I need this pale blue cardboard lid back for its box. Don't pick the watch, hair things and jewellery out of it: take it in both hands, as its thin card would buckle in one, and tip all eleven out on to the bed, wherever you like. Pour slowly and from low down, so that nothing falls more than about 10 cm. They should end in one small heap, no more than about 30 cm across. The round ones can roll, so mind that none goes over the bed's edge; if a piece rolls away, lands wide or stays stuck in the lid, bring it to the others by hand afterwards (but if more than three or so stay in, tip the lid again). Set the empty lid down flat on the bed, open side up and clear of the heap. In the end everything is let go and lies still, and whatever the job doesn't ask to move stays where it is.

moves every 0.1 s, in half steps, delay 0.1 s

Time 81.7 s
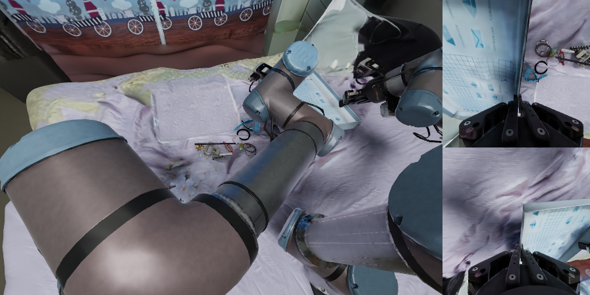C565 R609646360477592533403478491004 L545652367502593536402509481004

R502506502 L505498508
R500504500 L502498504
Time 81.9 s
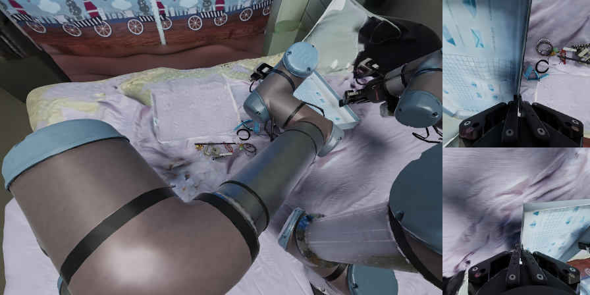C565 R609647360477591533403479491004 L545652367502593536402510481004

R500504498
hold
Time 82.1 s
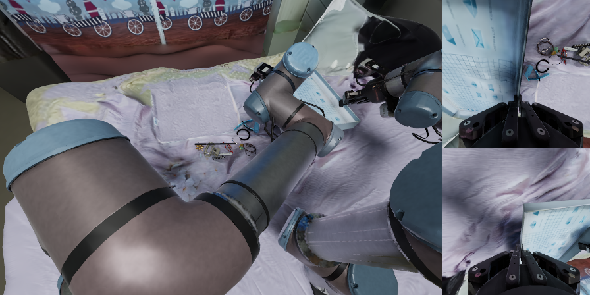C565 R609647360477591533403478491004 L545652367502593537402510481004

hold
hold
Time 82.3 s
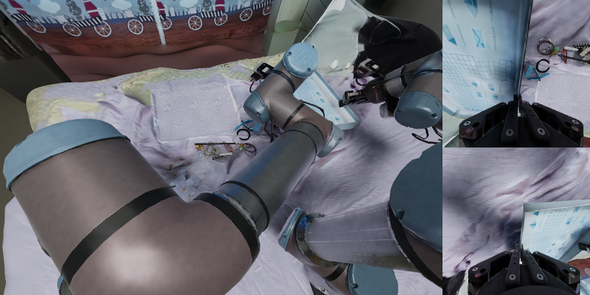C565 R609647360477591533403478491004 L545652367502593537402510480004

hold
R501506506502498500497 L502506504
R501512514 L503512508504498500496
R507528531510494499496 L508526519508494499496
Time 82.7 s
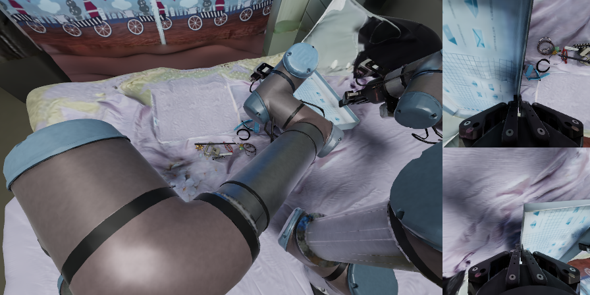C565 R609647360477591534403478491004 L545652368502593537403510480004

R512540547514490501496 L511538529514492501496
R516556567520488500496 L516554539520488500496
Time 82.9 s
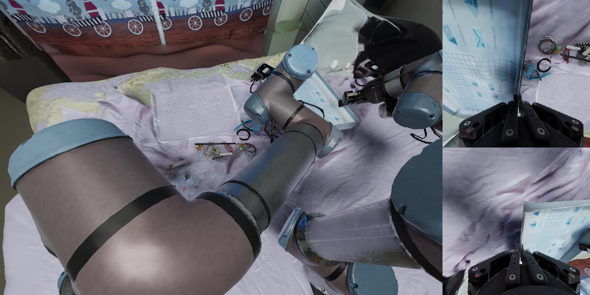C565 R610649363476591535403479489004 L546653369502592539403511479004

R521568578524484500496 L520566546524486500496
R522576588526484500496 L523574552526484502496
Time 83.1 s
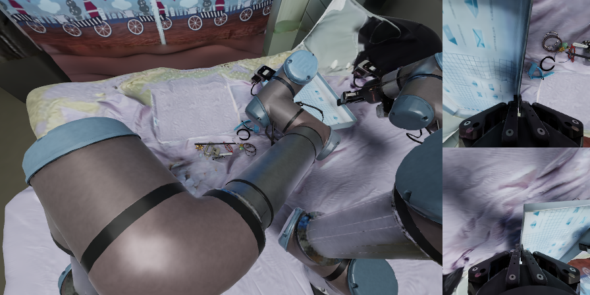C565 R611653367475589538403479485004 L547657372501590544403512477004

R525582594528482501496 L523578556526482502496
R523580590526484502496 L523576556526484502496
